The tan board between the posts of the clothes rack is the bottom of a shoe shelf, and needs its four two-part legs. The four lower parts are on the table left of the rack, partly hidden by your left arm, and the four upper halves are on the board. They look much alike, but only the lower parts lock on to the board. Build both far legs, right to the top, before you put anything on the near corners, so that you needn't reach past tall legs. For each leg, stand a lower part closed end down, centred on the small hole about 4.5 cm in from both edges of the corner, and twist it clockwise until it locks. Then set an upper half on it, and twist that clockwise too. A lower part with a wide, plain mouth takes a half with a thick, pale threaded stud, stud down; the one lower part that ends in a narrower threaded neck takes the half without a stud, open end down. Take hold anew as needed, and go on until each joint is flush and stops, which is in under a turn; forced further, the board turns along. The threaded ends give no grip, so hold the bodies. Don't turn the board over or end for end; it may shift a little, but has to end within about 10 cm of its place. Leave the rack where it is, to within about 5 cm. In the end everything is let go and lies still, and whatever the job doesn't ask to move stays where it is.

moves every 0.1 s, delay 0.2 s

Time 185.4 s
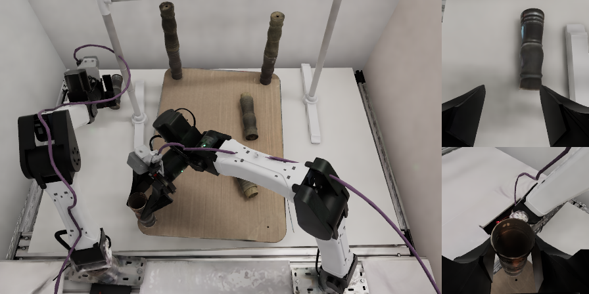C560 R454677310432515428428502569040 L403721426491554584599499512067

R505498495
R505497496
R503496497
R501497498
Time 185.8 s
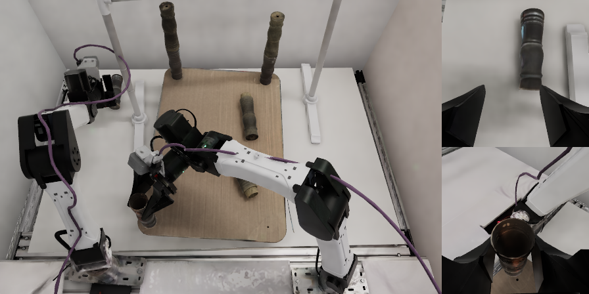C560 R455677309432515428428503569040 L403721426491554584599499512067

hold
R499503500
R499504501
R499504502
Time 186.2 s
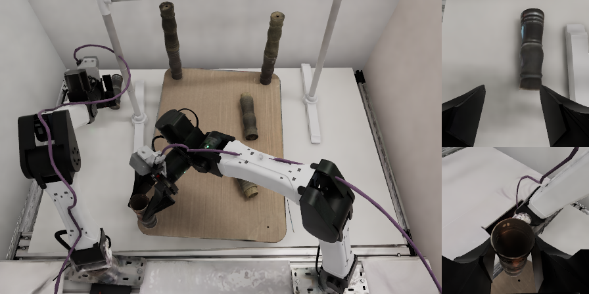C560 R456675308432514428428502569040 L403721426491554584599499512067

R499503502
R499503502
R499503502
R499503502
R499503502
R503506511500501500504
R507509520
R506515519
R503519517
R500522511
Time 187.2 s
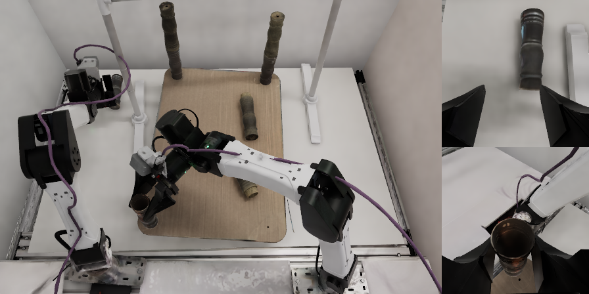C560 R457676309432515429428502569040 L403721426491554584599499512067

R499523505
R501525503
R501527502
R499522505500499502500
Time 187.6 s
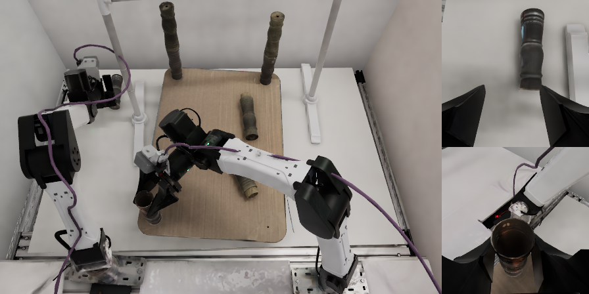C560 R457681312431516430429503570040 L403721426491554584599499512067

R496516507501500502500
R494511509501507502500
R494510511500514501500
R494509513500521500500
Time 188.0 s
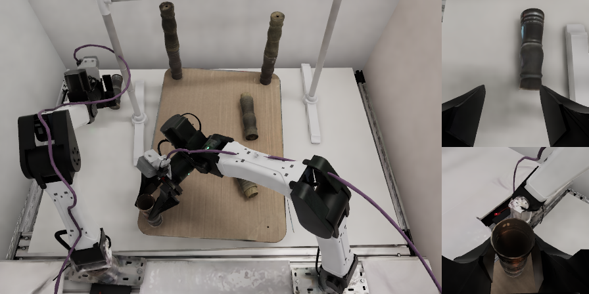C560 R457685312431516430429501570040 L403721426491554584599499512067

R494499513499525500500
R493500518498533499500
R493500520498538499500
R494501521498542500500
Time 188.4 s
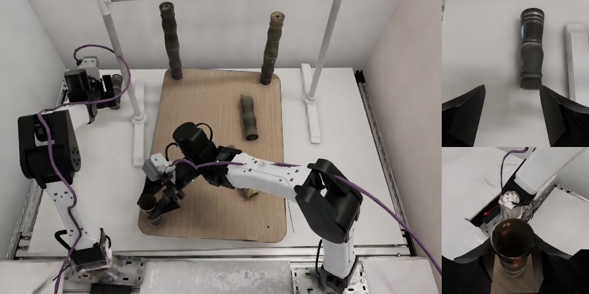C560 R457688314421515441440499580040 L403721426491554584599499512067

R495502522497543499500
R497503523497544500500
R498504524497544500500
R501504524497544500500
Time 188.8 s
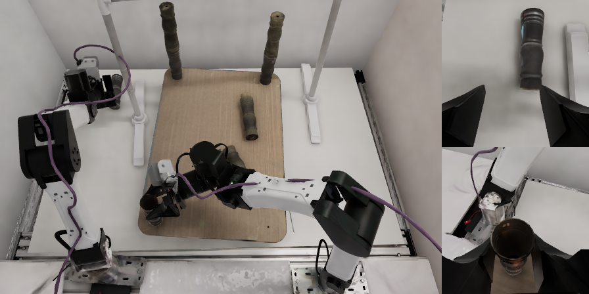C560 R457688315406516470470498595040 L403721426491554584599499512067

R503505524498545500500
R506506524498545500500
R508506524498545499500
R510506523498544499500
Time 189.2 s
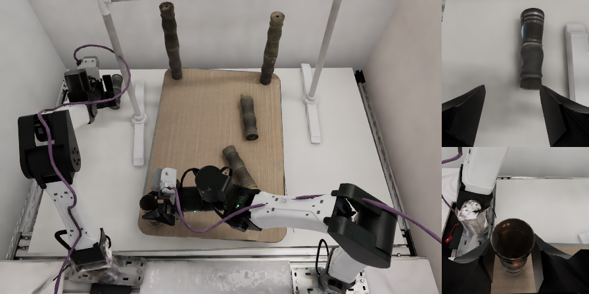C560 R456688316401515505504499600040 L403721426491554584599499512067

R512507523499544499500
R515507521499544499500
R516506520500545500500
R515506520500545500500
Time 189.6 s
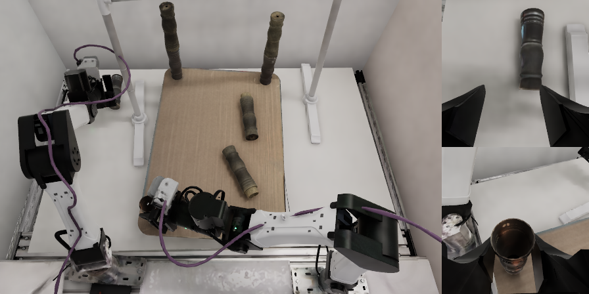C560 R457688318409516538538499592040 L403721426491554584599499512067

R514505520500545499500
R515505520500546499500
R518505518500546499500
R518504515502545498500
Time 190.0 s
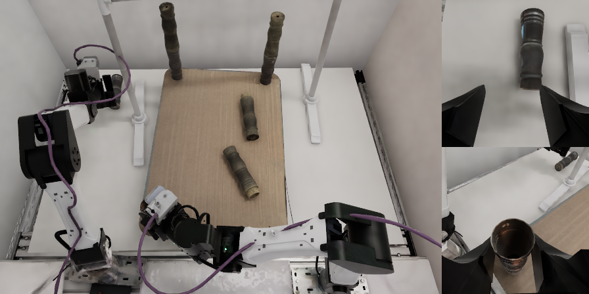C560 R458689318426515566566499575040 L403721426491554584599499512067

R517502512502543498500
R516500511502538498500
R515499509502533498500
R511498507502527499500
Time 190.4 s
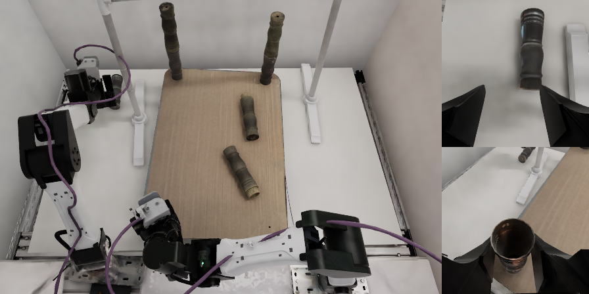C560 R459690319450516585586499551040 L403721426491554584599499512067

R506496505502523500500
R506496504503517500500
R507495503503512501500
R508495502504508501500
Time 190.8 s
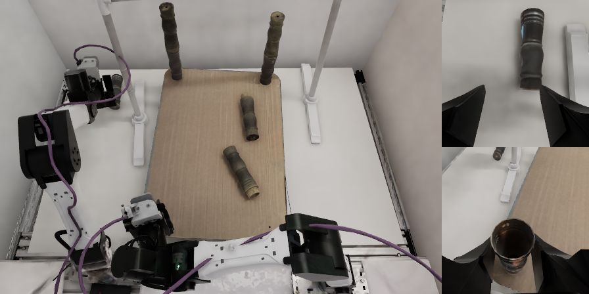C560 R459690320473518595596497528040 L403721426491554584599499512067

R506495502504506500500
R505495501504505499500
R505495501504505499500
R504495501504505498500
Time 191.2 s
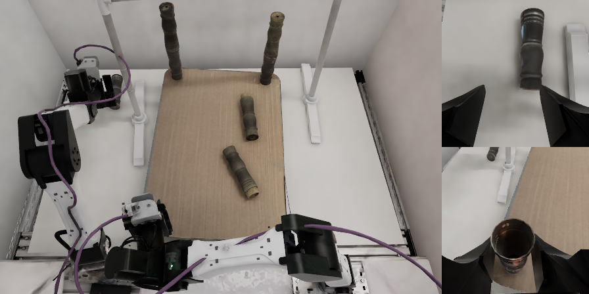C560 R459690321476518596597500524040 L403721426491554584599499512067

R504495502504504498500
R504496502503503499500
R504496503502502500500
R504496503502502500500
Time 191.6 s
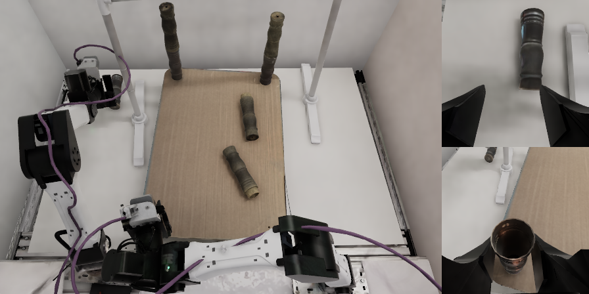C560 R459690320479517596598499522040 L403721426491554584599499512067

R504496503
R504496503
R504496503
R503496503
R503496503
R503497503502502500540
R503497502502502500540
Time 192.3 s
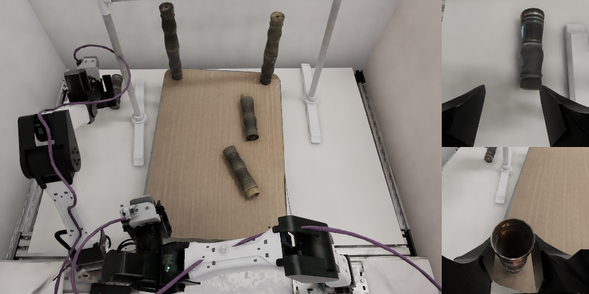C560 R459690320479517596598498522040 L403721426491554584599499512067

R500500500499500501538
R495506497496496501509
R493508496495494500505
R492508496495494500500
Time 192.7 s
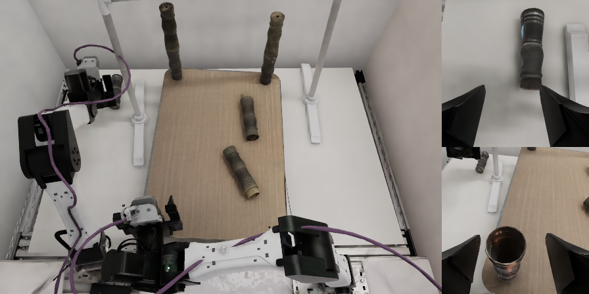C560 R462687322485510598599497515083 L403721426491554584599499512067

R493508496495494500500
R494507496495495500500
R489505495495487501500
R485501493496480502500
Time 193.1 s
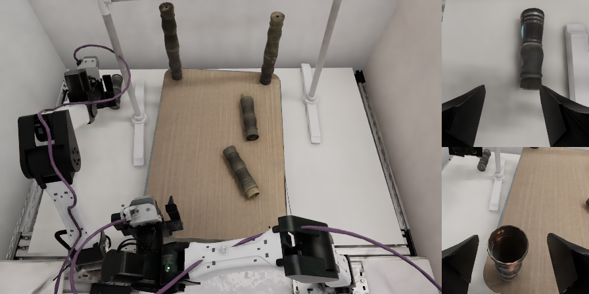C560 R461687321483512598598497517085 L403721426491554584599499512067

R484498492497472502500
R479490490499468504500
R478487489499463504500
R478488489500459504500
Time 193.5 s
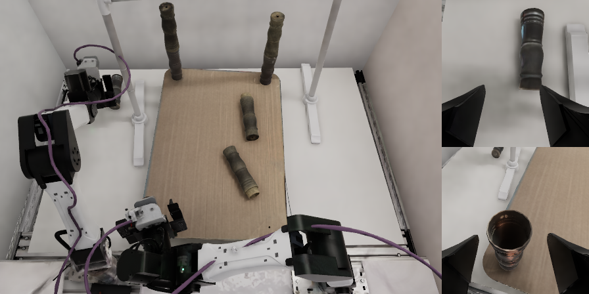C560 R461691319467518593594496534085 L403721426491554584599499512067

R480489489501457503500
R482490487501456503500
R482490484501455503500
R484490482501454503500
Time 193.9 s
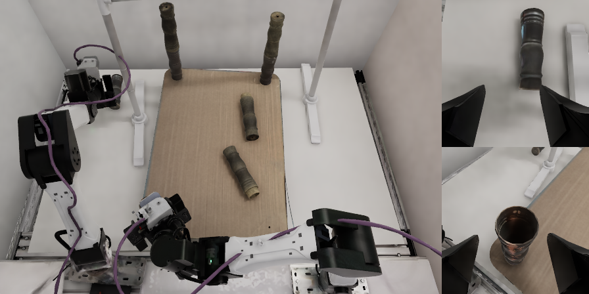C560 R459691317441521578579498561085 L403721426491554584599499512067

R486490481501454504500
R488491480501454504500
R490491479502453504500
R492491479502453505500
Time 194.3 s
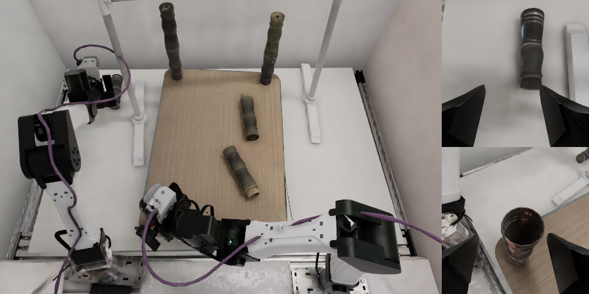C560 R458691315414524545547501588085 L403721426491554584599499512067

R495491479502452505500
R498491480502453505500
R499492480502453505500
R498492482502453505500
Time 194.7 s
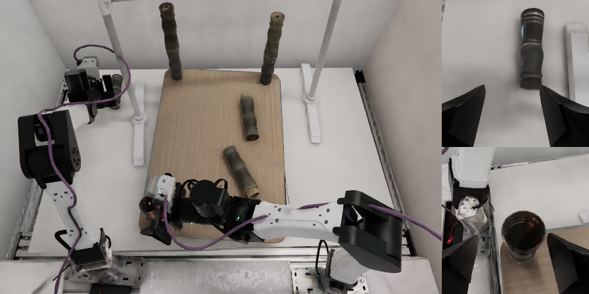C560 R458691313403523510511504599085 L403721426491554584599499512067

R497495484502453505500
R500499486501453504500
R501500490501456503500
R500500494501459503500
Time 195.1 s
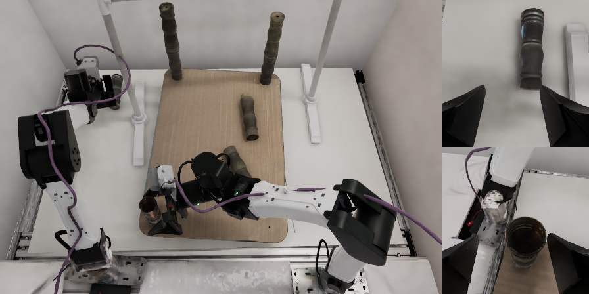C560 R458688312406520472473505596085 L403721426491554584599499512067

R499501497501472502500
R499505500501484501500
R502509498499492500479
R500507499499495501479
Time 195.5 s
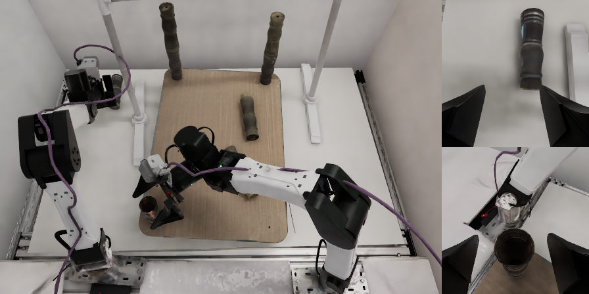C560 R456686312418519446446502584085 L403721426491554584599499512067

R498505501500496501484
R498505502500496501500
R497505502500497501500
R497504502500497502500
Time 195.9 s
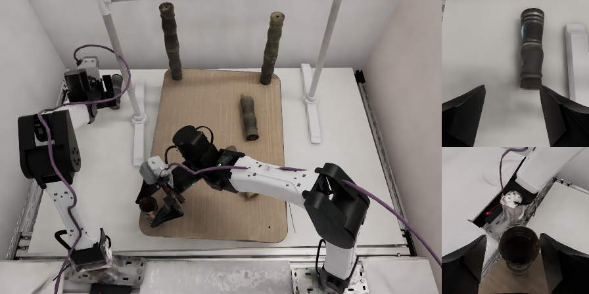C560 R457687311420519443442503582065 L403721426491554584599499512067

R497503503500497502500
R497501503
R498497503
R499496501
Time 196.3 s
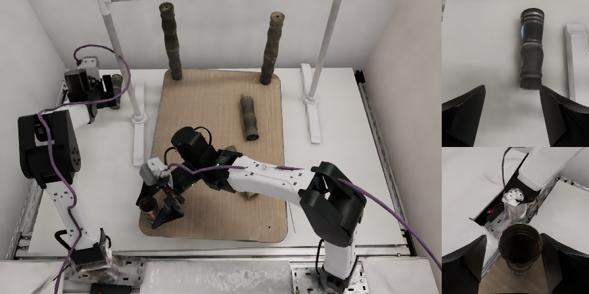C560 R457689311422520441441504580065 L403721426491554584599499512067

R500497500
hold
hold
R501499505
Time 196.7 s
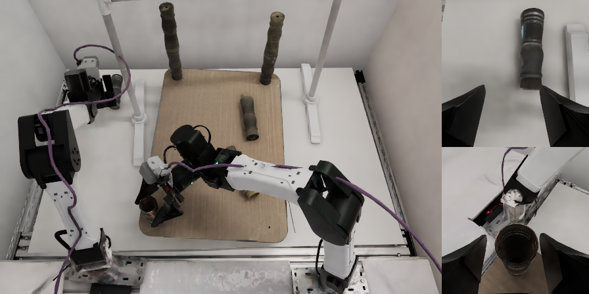C560 R457689312422518440439502580065 L403721426491554584599499512067

R503499509
R503499509500501500494
R503501506499501499494
R503504500498500498488
R502504497498500497488
R502505497498500497488
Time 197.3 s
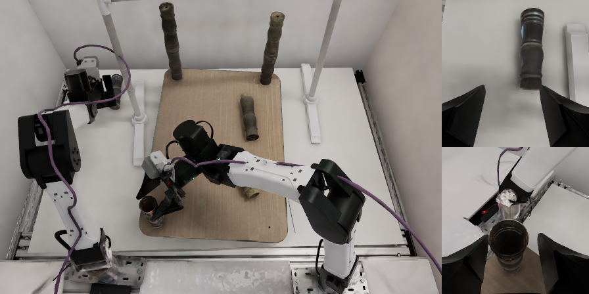C560 R457687315421517441440500580059 L403721426491554584599499512067

R502505498498500497488
R501504498499500498488
R501504498499500498488
R501503498499500498488
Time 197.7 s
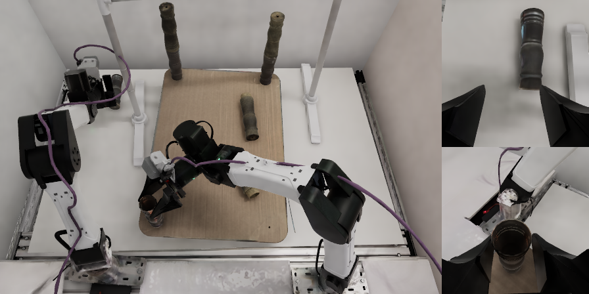C560 R457687314421518441440500580044 L403721426491554584599499512067

R501503499499500498494
R501503499499500499494
R496504508500515499494
R492505517501531500504
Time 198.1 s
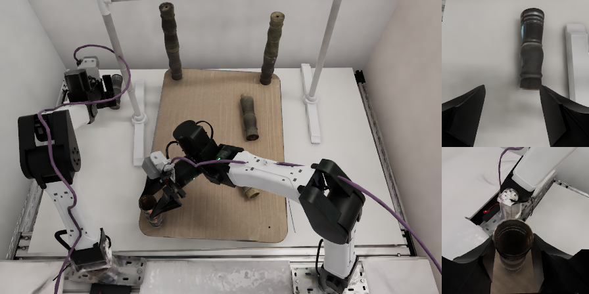C560 R458688314421518441440501580041 L403721426491554584599499512067

R493507519501541500500
R494508523500547499500
R496508525499548498500
R498508527498549499500
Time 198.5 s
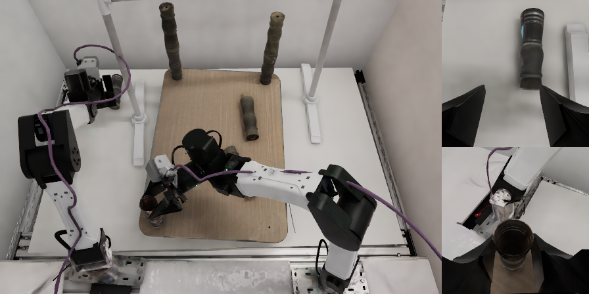C560 R458688315412518456455499589041 L403721426491554584599499512067

R500508518498544499500
R501507510497539499500
R502507510497529499500
R503507510496520499500
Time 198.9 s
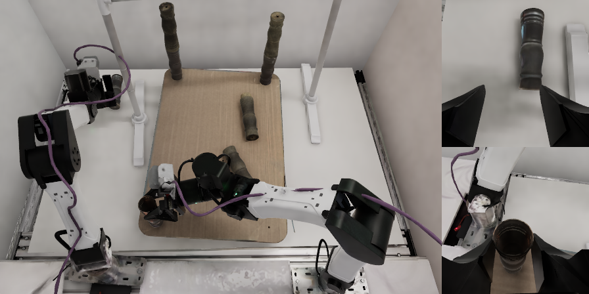C560 R457688315402518488487498599041 L403721426491554584599499512067

R504507509496513499500
R505507508497510499500
R505507507498508499500
R506507506498508499500
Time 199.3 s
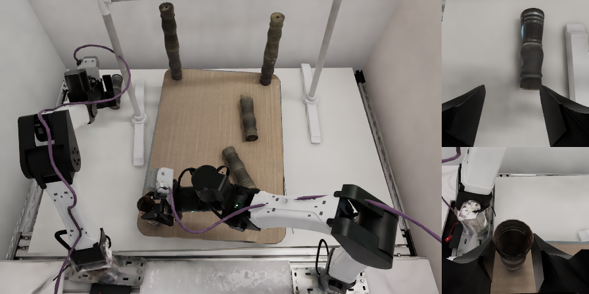C560 R456688316402519502502499600041 L403721426491554584599499512067

R505507506498507499500
R505507506498506499500
R504507505498504498500
R503507503498503498500
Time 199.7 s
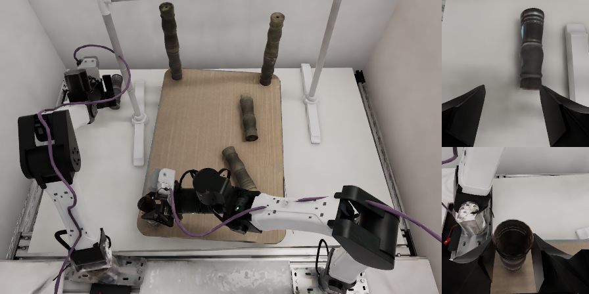C560 R456688316402517505505499600041 L403721426491554584599499512067

R503507502499502497500
R503507502499501497500
R503507502499501497500
R503507502
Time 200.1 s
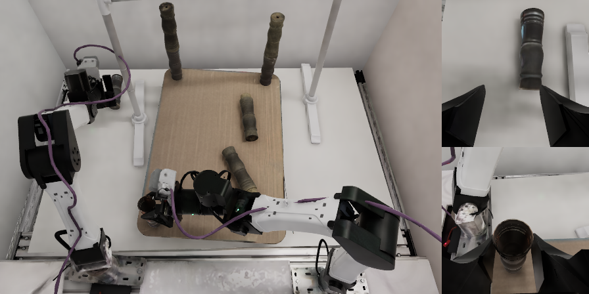C560 R456688316402517507507500600041 L403721426491554584599499512067

R502507502
R502506501
R502506501
R501505501
R501505501
R501505501
R501505501
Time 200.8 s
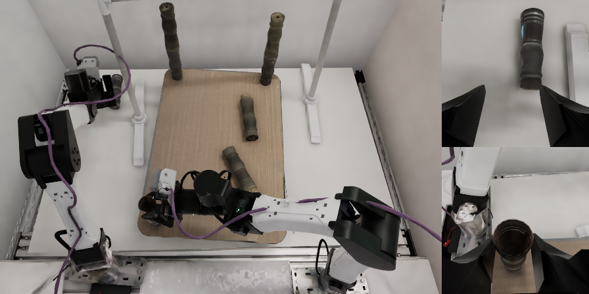C560 R457688316402517508508500600041 L403721426491554584599499512067

R501505501
R501505501
R501504501
R501504501
R501504501
R501504501
R501504501
R504504511500516499500
R507505522501533499500
R510505523501543499500
R511504523501546499500
R513503522501546500500
R513500521502546500500
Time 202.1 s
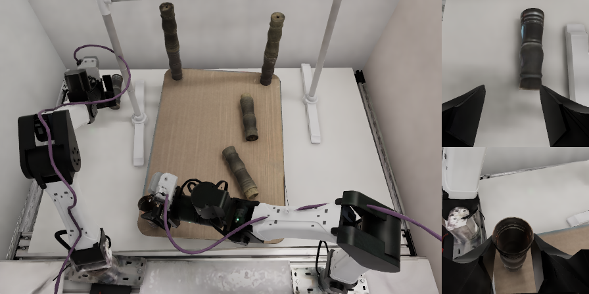C560 R457689317406519527528500596040 L403721426491554584599499512067

R507497515501541501500
R500494510501537501500
R499492509501526502500
R500491508501518503500
